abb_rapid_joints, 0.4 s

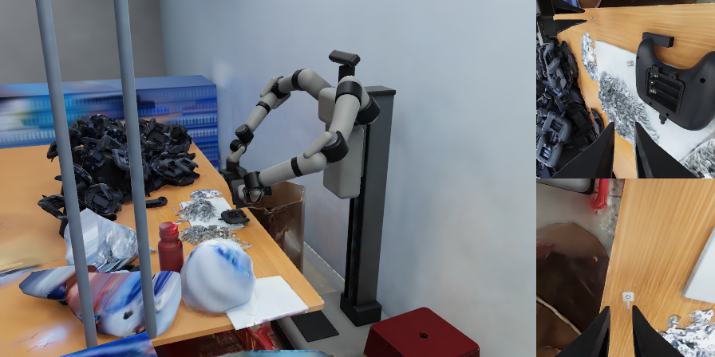R joints -38 74 -65 -114 -20 18 -56, 351 -290 30, 0 0 -100, 97 22 0, 17. L joints -47 37 -64 -79 -62 -48 5, 424 2 109, 1 -83 -56, 1 56 -83, 15. Camera 933 1689 832, -33 -88 -34, -94 35 0
T_ROB_R: MoveAbsJ [-38.4,73.7,-64.7,-113.6,-19.6,18.3,-55.6], vmax, fine, tool0;
T_ROB_R: g_MoveTo 16.9;
T_ROB_L: MoveAbsJ [-47.0,36.8,-63.6,-79.0,-61.6,-48.2,5.4], vmax, fine, tool0;
T_ROB_L: g_MoveTo 15.3;

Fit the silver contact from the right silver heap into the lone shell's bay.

T_ROB_R: MoveAbsJ [-38.3,73.4,-64.6,-113.1,-20.0,17.9,-55.5], vmax, fine, tool0;
T_ROB_R: g_MoveTo 18.2;
T_ROB_L: MoveAbsJ [-47.1,36.8,-63.5,-79.0,-61.6,-48.2,5.4], vmax, fine, tool0;
T_ROB_L: g_MoveTo 16.5;
